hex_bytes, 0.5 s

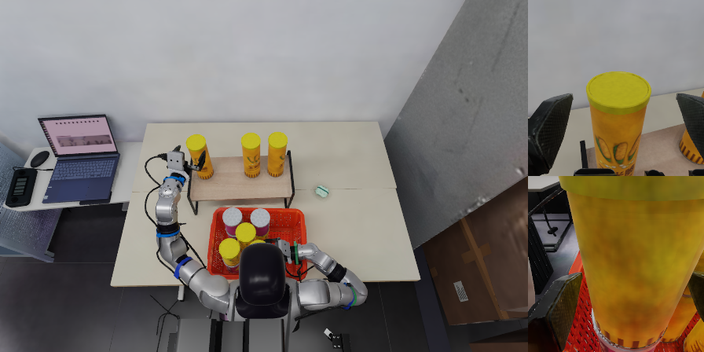R -8 1028 278, -98 18 -3, -4 0 100, 76. L -237 806 569, 25 5 97, 97 1 -25, 81. Camera 1174, 1 86 51, 100 -1 0

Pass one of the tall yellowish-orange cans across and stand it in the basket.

81A80B6D17E88107FA13A67D7DAA248E17F57F1000
